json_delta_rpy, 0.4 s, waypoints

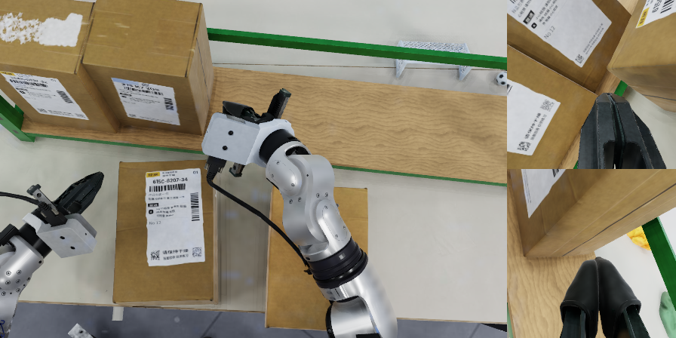R 420 39 148, 60 67 -43, 74 -26 63, 0. L 308 208 103, 86 -47 -19, -44 -49 -76, 0. Camera 136 -35 827, 29 4 -96, 14 -99 0

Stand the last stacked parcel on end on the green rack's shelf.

{"right": {"position": {"x": -81.6, "y": -45.2, "z": 0.9}, "rotation": {"roll": 4.8, "pitch": 3.6, "yaw": -3.1}}, "left": {"position": {"x": -10.8, "y": 14.1, "z": -24.9}, "rotation": {"roll": -0.4, "pitch": 4.4, "yaw": -0.9}}}
